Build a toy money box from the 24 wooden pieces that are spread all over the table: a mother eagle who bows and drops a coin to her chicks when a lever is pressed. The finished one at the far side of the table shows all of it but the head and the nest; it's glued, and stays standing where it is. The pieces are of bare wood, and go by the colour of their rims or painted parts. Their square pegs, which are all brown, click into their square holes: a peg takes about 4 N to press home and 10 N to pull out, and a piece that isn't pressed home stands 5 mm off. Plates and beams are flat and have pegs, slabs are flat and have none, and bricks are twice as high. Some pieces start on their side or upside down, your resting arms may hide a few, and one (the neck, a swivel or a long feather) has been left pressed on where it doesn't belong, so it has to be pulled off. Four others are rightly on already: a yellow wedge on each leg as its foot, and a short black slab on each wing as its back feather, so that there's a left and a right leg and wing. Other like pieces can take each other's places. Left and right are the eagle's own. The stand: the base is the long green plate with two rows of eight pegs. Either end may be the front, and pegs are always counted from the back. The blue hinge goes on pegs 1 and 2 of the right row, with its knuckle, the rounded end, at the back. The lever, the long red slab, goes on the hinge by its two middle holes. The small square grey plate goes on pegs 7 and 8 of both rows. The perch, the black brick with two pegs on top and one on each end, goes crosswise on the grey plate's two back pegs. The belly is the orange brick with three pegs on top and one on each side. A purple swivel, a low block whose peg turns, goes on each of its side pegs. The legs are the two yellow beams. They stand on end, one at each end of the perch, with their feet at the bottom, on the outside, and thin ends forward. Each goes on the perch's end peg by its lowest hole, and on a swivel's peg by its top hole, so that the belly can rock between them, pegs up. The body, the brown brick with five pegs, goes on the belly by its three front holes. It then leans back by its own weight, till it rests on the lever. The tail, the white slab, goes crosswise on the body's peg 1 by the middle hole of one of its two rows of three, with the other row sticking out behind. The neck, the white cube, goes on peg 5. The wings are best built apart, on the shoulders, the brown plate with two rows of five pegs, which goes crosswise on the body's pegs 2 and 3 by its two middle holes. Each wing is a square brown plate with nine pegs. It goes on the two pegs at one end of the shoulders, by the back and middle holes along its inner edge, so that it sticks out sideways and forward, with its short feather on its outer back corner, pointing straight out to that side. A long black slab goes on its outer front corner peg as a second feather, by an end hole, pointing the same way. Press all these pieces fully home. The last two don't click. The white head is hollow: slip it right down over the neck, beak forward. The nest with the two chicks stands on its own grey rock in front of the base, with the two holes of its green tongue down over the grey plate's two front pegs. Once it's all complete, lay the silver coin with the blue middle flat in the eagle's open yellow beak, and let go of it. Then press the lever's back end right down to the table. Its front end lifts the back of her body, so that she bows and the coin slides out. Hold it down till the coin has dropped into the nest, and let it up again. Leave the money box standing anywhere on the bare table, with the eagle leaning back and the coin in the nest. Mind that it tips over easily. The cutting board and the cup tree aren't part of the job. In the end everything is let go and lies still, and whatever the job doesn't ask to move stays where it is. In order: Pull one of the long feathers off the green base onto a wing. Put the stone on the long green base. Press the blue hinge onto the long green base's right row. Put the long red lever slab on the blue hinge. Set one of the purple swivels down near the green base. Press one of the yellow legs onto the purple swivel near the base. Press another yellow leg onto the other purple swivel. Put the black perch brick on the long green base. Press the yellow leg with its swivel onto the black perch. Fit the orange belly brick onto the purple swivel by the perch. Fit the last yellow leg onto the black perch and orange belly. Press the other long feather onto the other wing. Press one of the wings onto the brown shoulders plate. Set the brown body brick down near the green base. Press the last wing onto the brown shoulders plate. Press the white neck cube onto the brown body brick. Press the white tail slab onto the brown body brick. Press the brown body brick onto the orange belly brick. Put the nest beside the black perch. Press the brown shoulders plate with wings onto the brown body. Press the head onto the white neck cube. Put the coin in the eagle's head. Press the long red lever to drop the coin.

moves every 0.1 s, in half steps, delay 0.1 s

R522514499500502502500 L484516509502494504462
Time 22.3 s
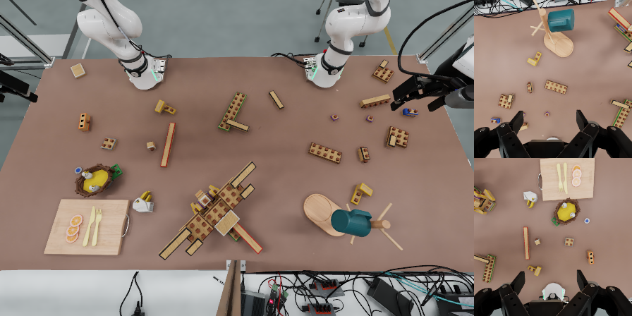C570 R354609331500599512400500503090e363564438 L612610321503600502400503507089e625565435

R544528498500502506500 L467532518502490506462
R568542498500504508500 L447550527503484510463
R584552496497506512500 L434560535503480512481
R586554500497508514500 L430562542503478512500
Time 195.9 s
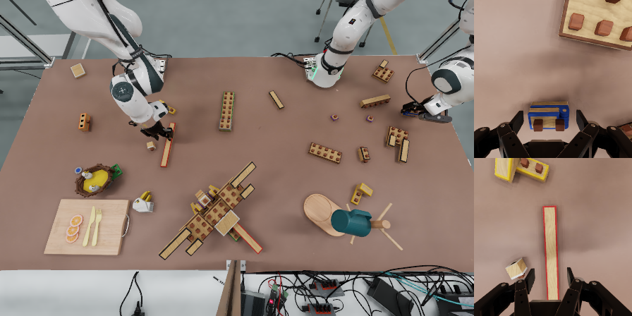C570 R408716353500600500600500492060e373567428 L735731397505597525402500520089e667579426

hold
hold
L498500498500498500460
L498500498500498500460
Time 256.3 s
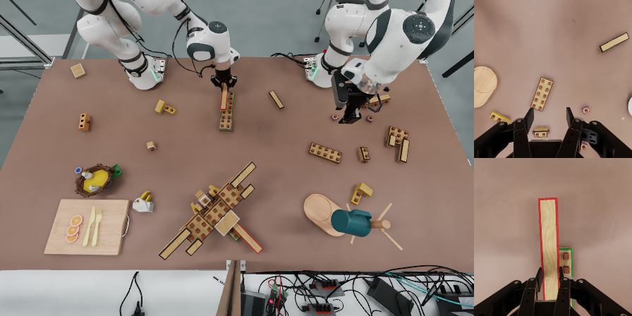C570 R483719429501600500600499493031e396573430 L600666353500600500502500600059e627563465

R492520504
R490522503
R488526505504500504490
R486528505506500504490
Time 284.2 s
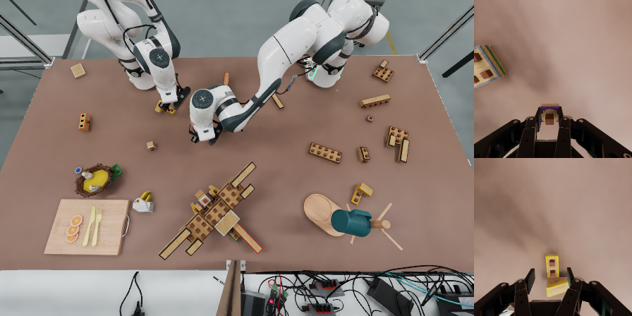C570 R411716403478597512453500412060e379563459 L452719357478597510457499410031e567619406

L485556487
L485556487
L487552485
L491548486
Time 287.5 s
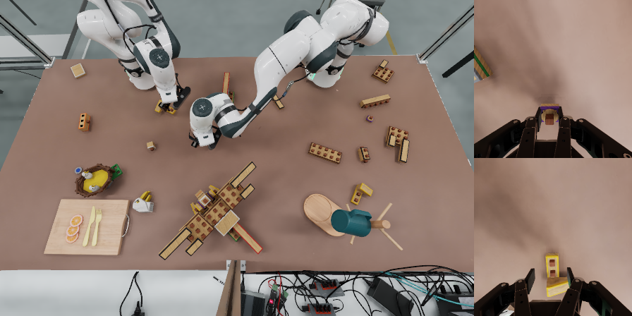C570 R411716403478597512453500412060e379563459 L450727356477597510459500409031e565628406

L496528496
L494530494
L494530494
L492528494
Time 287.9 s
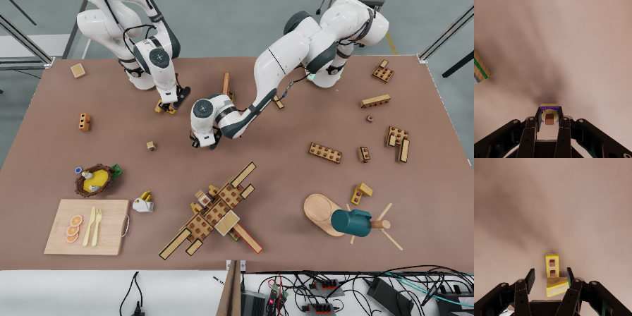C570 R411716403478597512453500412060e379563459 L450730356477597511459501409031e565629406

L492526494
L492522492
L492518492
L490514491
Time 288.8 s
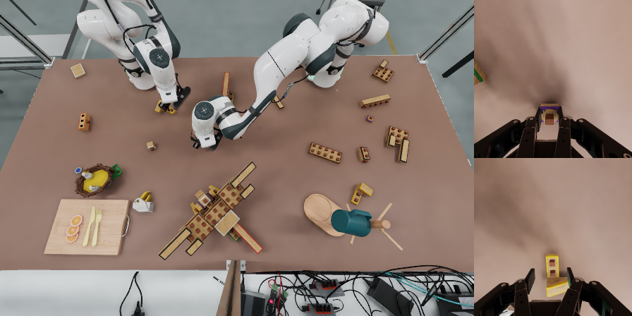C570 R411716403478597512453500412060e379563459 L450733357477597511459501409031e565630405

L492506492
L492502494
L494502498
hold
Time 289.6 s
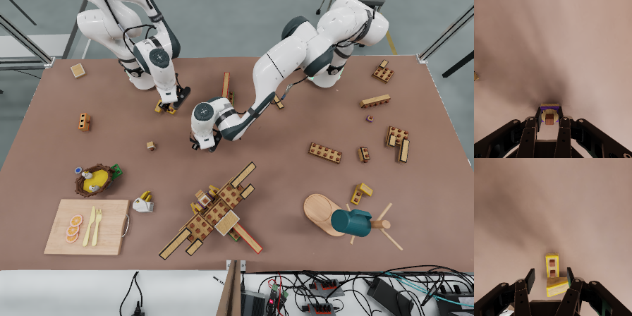C570 R411716403478597512453500412060e379563459 L449733355476597510459499409031e564633406

L504498504
L504498504502500500522
L504498504502500500522
L504498504502500500522
L504498504502500500514
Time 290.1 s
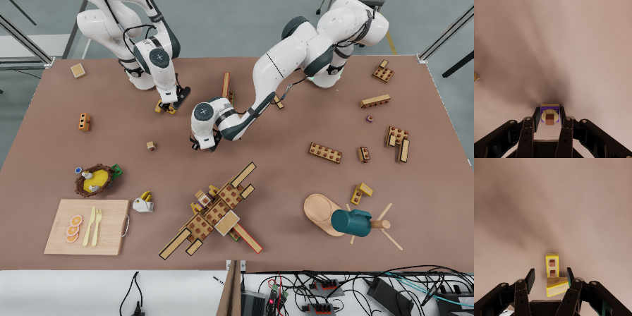C570 R411716403478597512453500412060e379563459 L449734355476597510459499409045e564633406

L502494504
L502492502
L502492502
L502492502
L502492502
L502492502
L502492502
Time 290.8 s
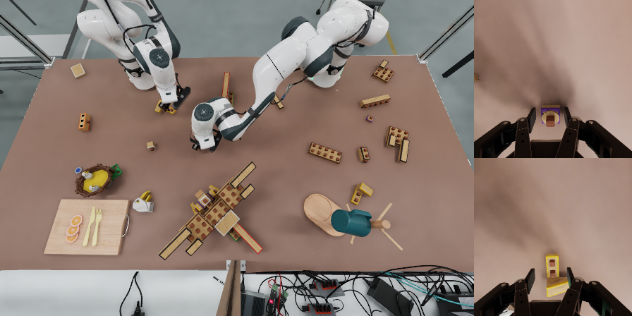C570 R411716403478597512453500412060e379563459 L449734355476597510459499409052e564633406

L504490502
L506488502
L510480503
L514472503
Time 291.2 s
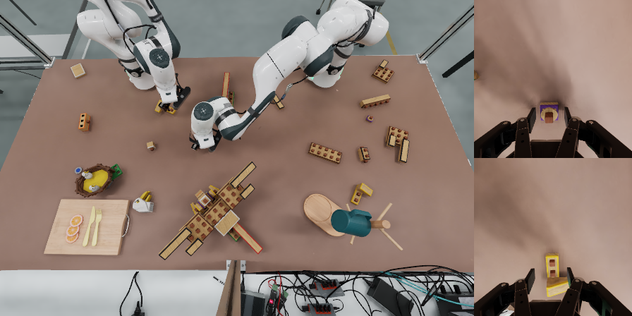C570 R411716403478597512453500412060e379563459 L448732355476597509459499409052e564632406

L520460503
L522450501
L526442501
L528436503
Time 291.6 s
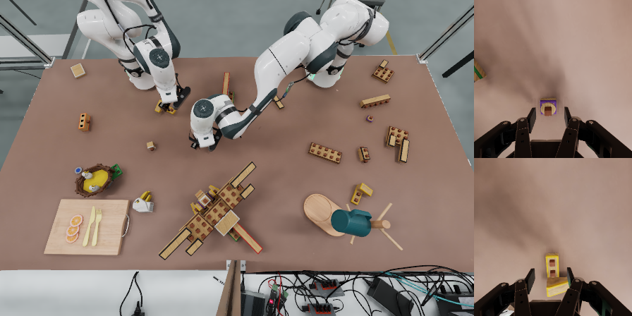C570 R411716403478597512453500412060e379563459 L449727354476597509459498409052e565628405

L524456507
L518476509
L513494513
L507506512
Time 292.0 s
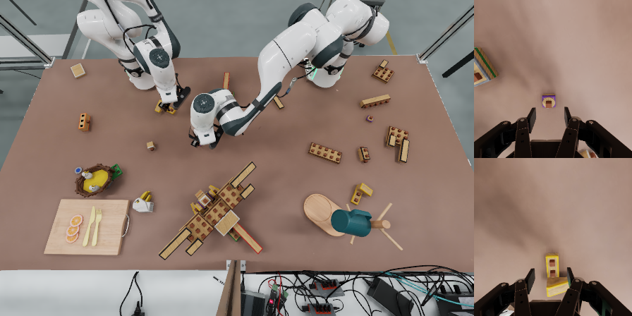C570 R411716403478597512453500412060e379563459 L452719353476597509459498409052e567622405

L505508510
L504506508
L502502504
hold
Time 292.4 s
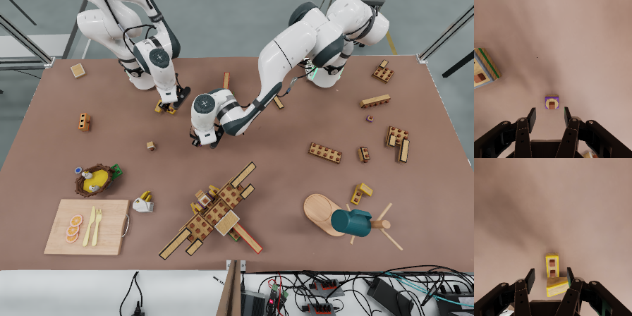C570 R411716403478597512453500412060e379563459 L453720354477597510459500409052e568621405

hold
hold
hold
hold
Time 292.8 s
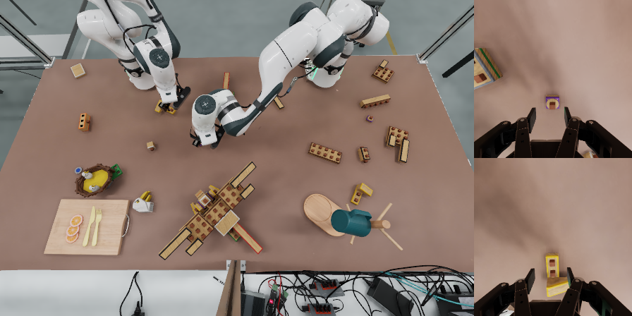C570 R411716403478597512453500412060e379563459 L453720354476597511459500409052e568621405

hold
hold
hold
R494526502
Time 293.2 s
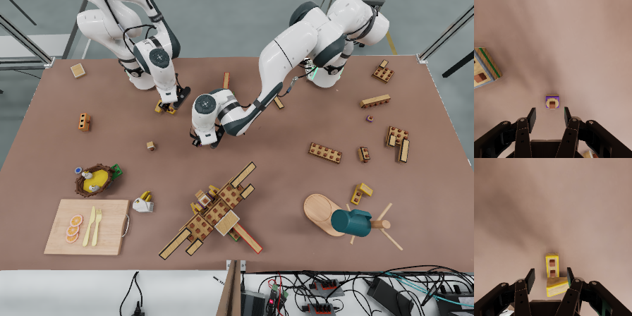C570 R411716403478597512453500412060e379563459 L453720354476597511459500409052e568620405

R488546503
R488550503
R492560508
R501564510506502498500
R507564510506502496500
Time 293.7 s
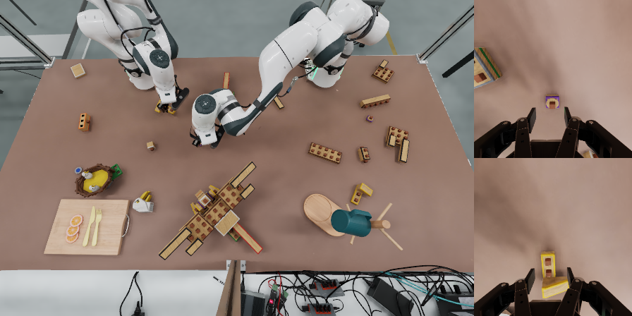C570 R407720403475596508454496411060e379563456 L453720354476597511459500409052e568620405

R513558511508502494500
R517554513510504493500
R517548513508504492500
R518544509506504492500
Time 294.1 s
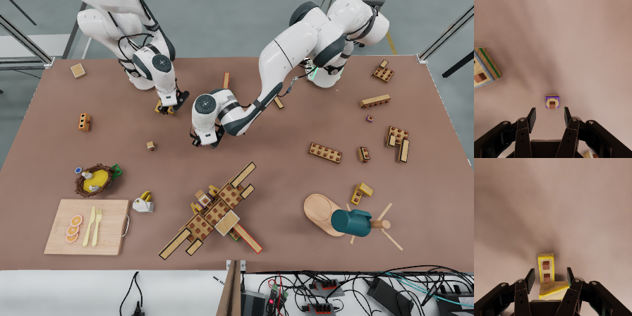C570 R405725403474596509455495411060e379564447 L453720354476597511459500409052e568620405

R520538507506502492500
R518538507506502492500
R518538507509504490500
R520534505509504490500
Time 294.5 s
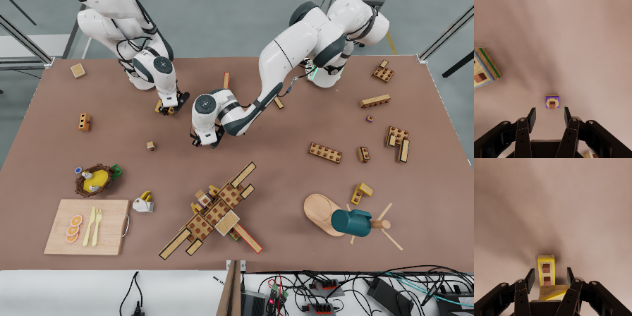C570 R405728404473596508455495411060e379564442 L453720354476597511459500409052e568620405

R522530505509504490500
R522526505506504492500
R522524503506504492500
R524522503506504492500
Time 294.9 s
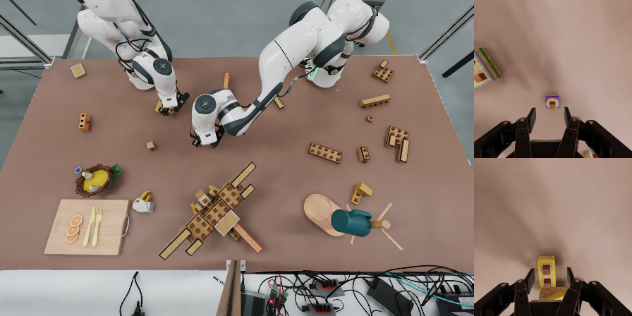C570 R405729404474596509455496411060e378565439 L453720354476597511459500409052e568620405

R524522503506504492500
R522520505506504492500
R516518509508502494500
R509516513508502496500
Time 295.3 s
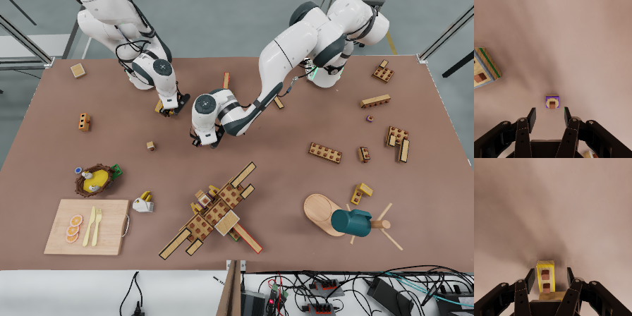C570 R406730403476597509454497411060e378566436 L453720354476597511459500409052e568620405

R505510512506500498500
R501506510
R500500506
R496496500
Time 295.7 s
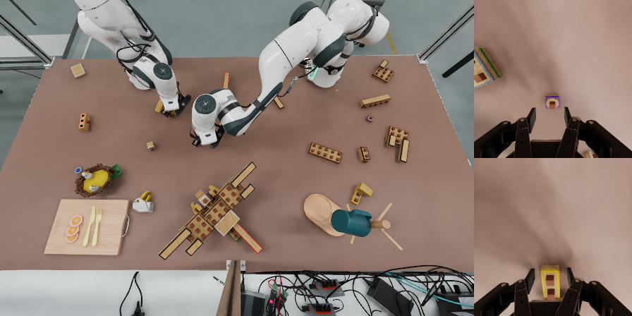C570 R408732404478597513453501412060e377567431 L453720354476597511459500409052e568620405

R496494498
R496494498
R496494498
R496494498
R496494498
R496494498
R496494498
R496494498
R494496498
R494496500
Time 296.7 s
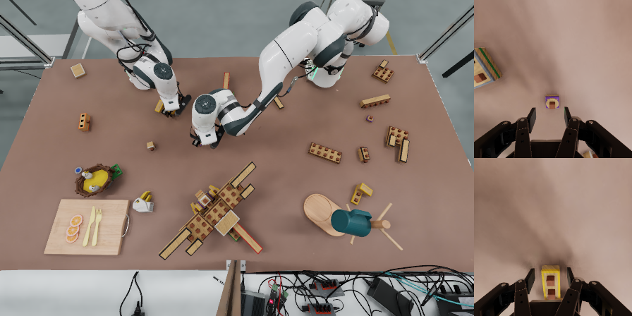C570 R408732404478597512453501411060e377567432 L453720354476597511459500409052e568620405

R494498502
R494500506
R496500506
R498502506
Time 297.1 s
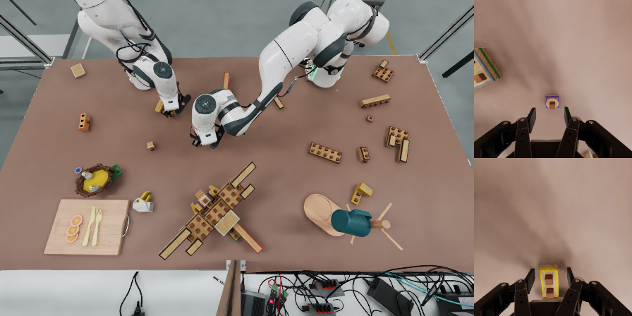C570 R408732404477597512454500411060e377566433 L453720354476597511459500409052e568620405

R500500502
hold
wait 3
R500500500500502500494
R500500500500502500494
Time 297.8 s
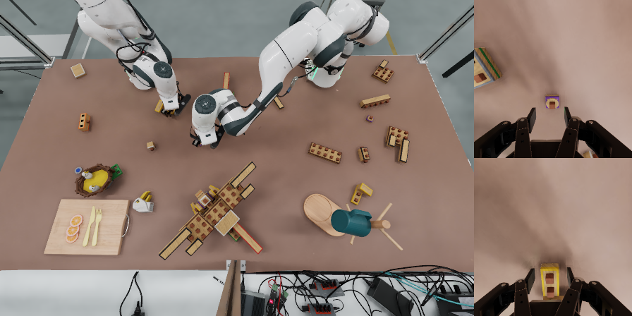C570 R407732404477597512454500411060e377566433 L453720354476597511459500409052e568620405

R500500500500502500494
hold
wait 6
R500500500500500500494
R500500500500500500494
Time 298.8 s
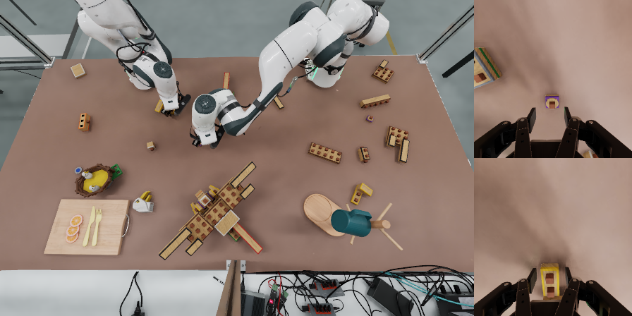C570 R407732404477597512453500412054e377566433 L453720354476597510459500409052e568620405

R500500500500500500494
hold
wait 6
R500500500500500500494
R500500500500500500494
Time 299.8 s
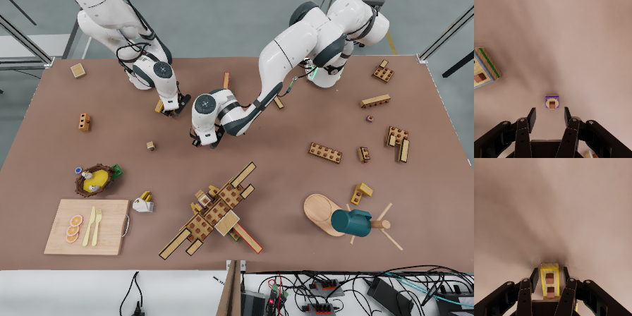C570 R407732404477597512453500412048e377566433 L453720354476597510459500409052e568621405

R500500500500500500495
hold
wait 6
R500500500500500500494
R500500500500500500494
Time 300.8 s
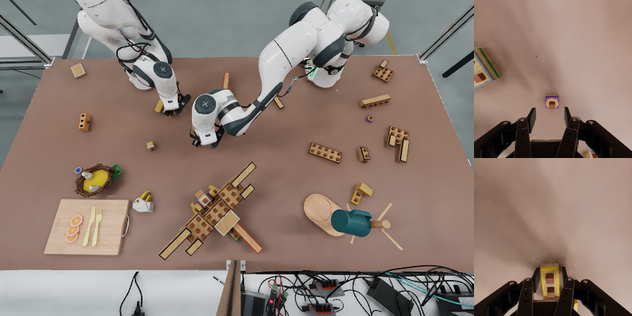C570 R407732404477597512453500412042e377566433 L452720354476597510459500409052e568621405

R500500500500500500494
hold
hold
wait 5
R500500500500500500464
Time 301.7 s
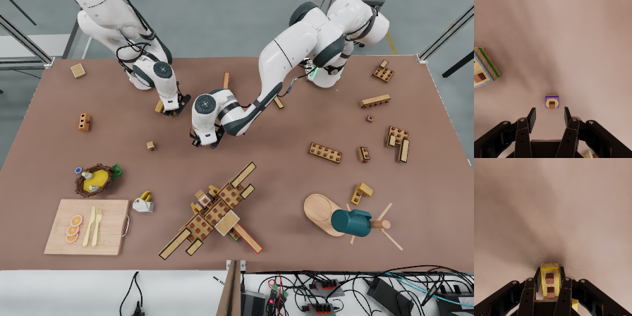C570 R407732404477597512453500412036e377566433 L452720354476597510459500409052e568621405

R500500500500500500464
R500500500500500500465
R500500500500500500470
R500500500500500500470
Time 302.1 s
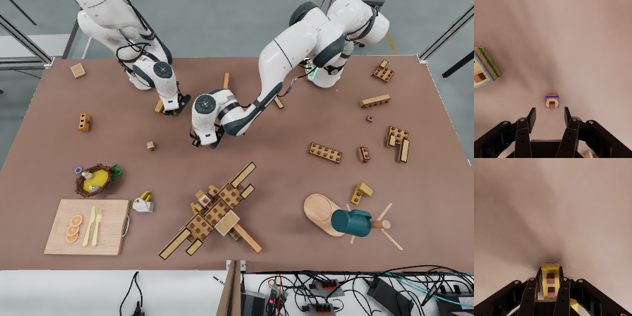C570 R407732404477597512453500412031e377566433 L452720354476597510459500409052e568620405

R500500500500500500470
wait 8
R500494500 L520484499500496498507
R500488500 L538468498500492498507
R500480500 L566458497500488498507
R498472500 L592452499500482498500
R494466500500494502490 L614450502502478496500
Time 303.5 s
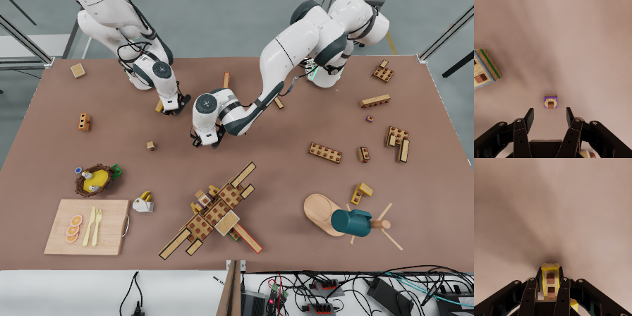C570 R408731405478597513451500413031e377566434 L453718353476596510460499408059e569619405

R492460496498490502490 L630456507502476496500
R494454492498486502490 L636460511502476496500
R495452490498484502490 L637466515500476496500
R494462492498486502490 L613474520500480496500
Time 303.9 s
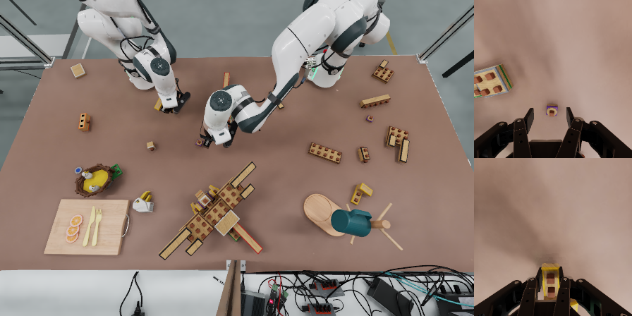C570 R409726404479597513452501412031e379564445 L467712350475596508470500405059e577605405

R501466488498478500490 L613476522500480496500
R505470482500472500490 L613476520500480496500
R511470481502466498490 L619476516500478496500
R509476482504474498490 L603480515500480496500
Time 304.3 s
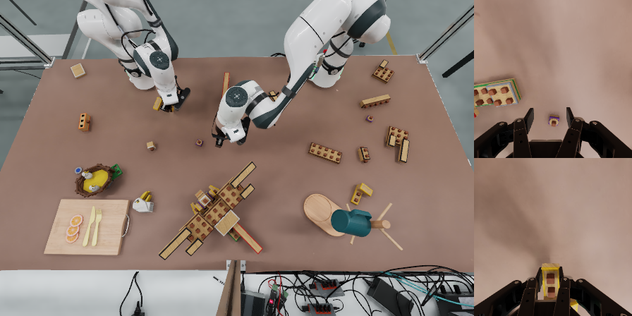C570 R410721402479597508461499408031e379563454 L479709349475597506478500403059e584595407

R515478477504472498490 L607478514500480498500
R522480471504470496490 L611478514500478498500
R530480465506466496490 L620478512498476498500
R524484471506472498490 L603482513498480498500
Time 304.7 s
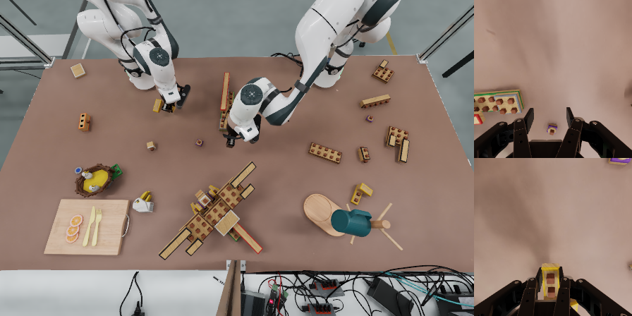C570 R412718399479598505473499404031e379563457 L491707348476597504486501401059e590588410

R524486467504470498490 L607480514498480498500
R524488465504468500490 L609480514500480498500
R526490459504464500490 L618480512500478498500
R522494465504470500490 L601484513498480498500
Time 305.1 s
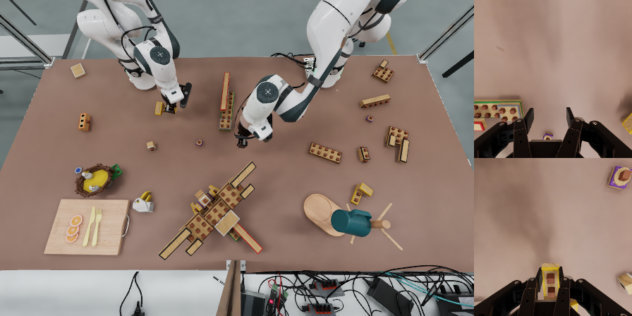C570 R415716396481598503483500401031e379563457 L501705347476597503493501400059e595583412

R526496463506468500490 L606484511498480498500
R528500461506466500490 L608484512498480500500
R532502458506462500490 L616484510498478500500
R528508465508470500490 L600486511498482498500
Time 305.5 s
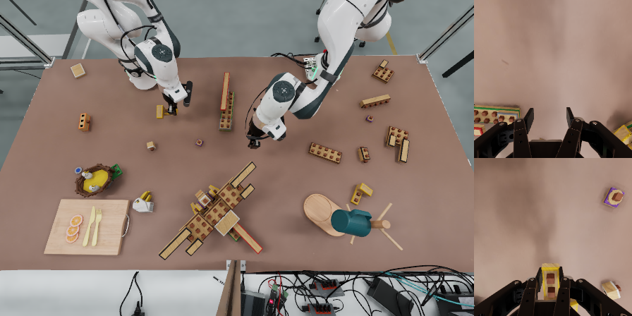C570 R419713391481598497499497400031e379563457 L515704344476597500503501400059e601578416

R530512465510470499490 L604488509498482498500
R532516462510468499490 L606488507498482498500
R536516456510464499490 L614488504498480500500
R532518460510472499490 L598490507498484500500
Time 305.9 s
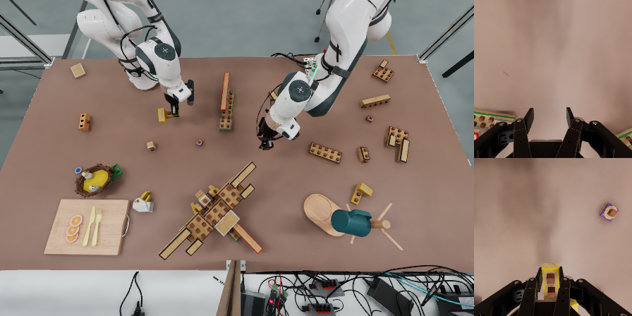C570 R422711387481598494513496401031e379563455 L527703342477597499512501401059e605574419

R534520458510470499490 L600490505498484500500
R534522454508468498490 L602490503496484500500
R537520450508464498490 L610490500496482498500
R530522456508472496490 L596492505496486498500
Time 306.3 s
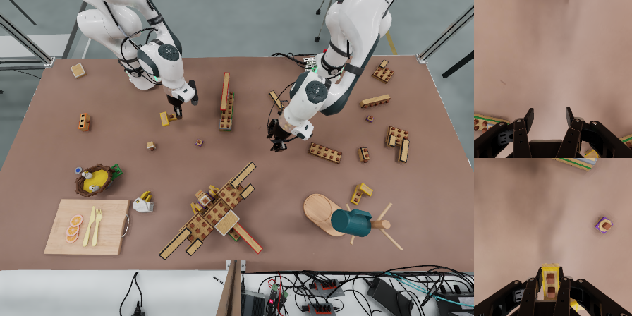C570 R426711383481598491526496404031e379564450 L538702339477597497521502402059e609572421

R532522456508470496490 L598492505498486498500
R533522452508468498490 L598494503498484500500
R537522448506464498490 L606494497498484500500
R532524454508472498490 L592496503496486500500
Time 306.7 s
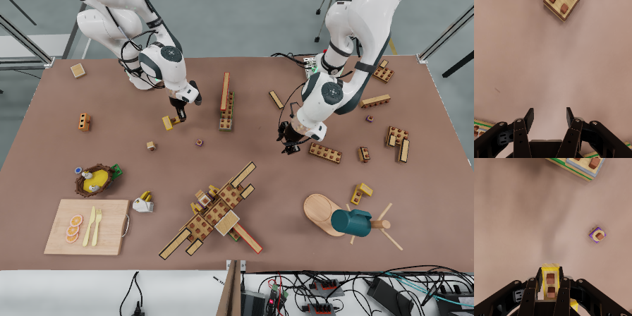C570 R429710379482598489539496408031e379564445 L550702335478597495529501404059e612571423

R535524452508472498490 L594496499496486500500
R535526450508468498490 L594496497496484500500
R535526446506464498490 L602498493498484500500
R528526453506472498490 L586496498498486500500
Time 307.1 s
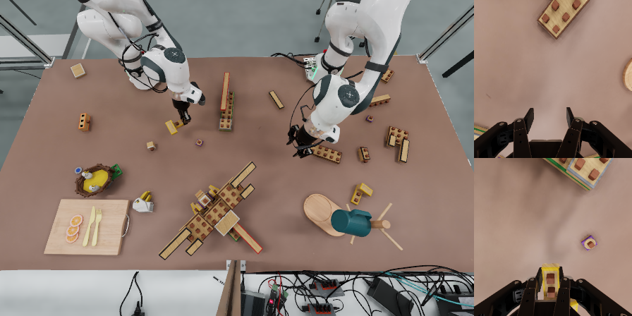C570 R433710374484598486551496414031e379565440 L561702331478597492537501407059e615570423

R531526452506472498490 L588498497498486500500
R533524450506468500490 L588498495498484500500
R537524444504464500490 L597500491498484500500
R531524452506472500490 L580500496498486500500
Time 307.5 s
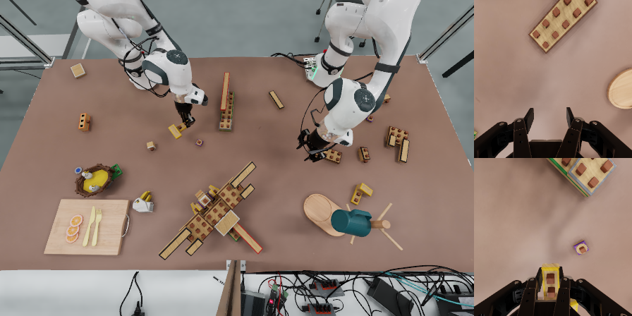C570 R437710370485597483562496422031e379566436 L573702326479597491545501411059e618570423

R531526452506472500490 L583500492498486500500
R533528450506468502490 L583502488498484500500
R535526446504464502490 L589504481498484500500
R529528451504472502490 L573504486498486500500
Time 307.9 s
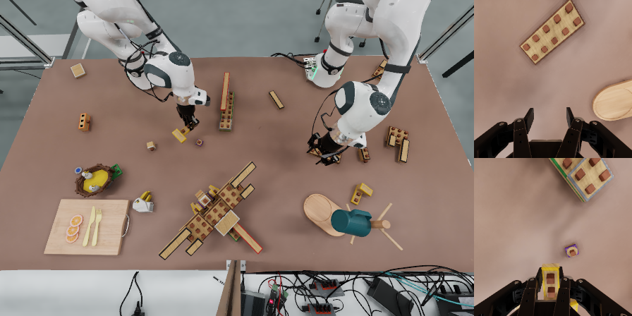C570 R441710366487597481573496431031e379567431 L584702321480597489552501414059e620570422

R529532451504472504490 L573506478498486500500
R529538451504470504490 L572510470498486502500
R531540448504466506490 L580512460498484502500
R524540455504472504490 L568514467498486500500
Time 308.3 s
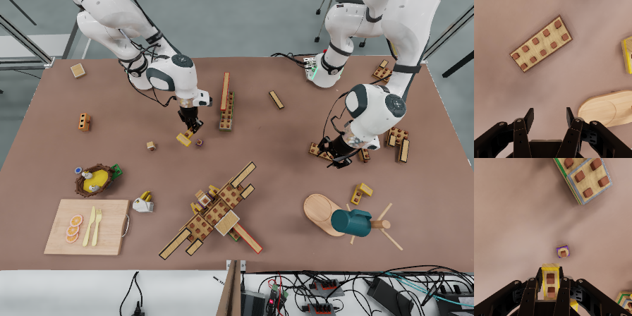C570 R445710361488597478581496442031e379569427 L595702317481597486558500419059e622570421

R518550459504474504490 L570518464498486500500
R514558463504476504490 L570520460500484500500
R512566467504474504490 L576520454500482502500
R512562471504480504490 L564518461500486502500
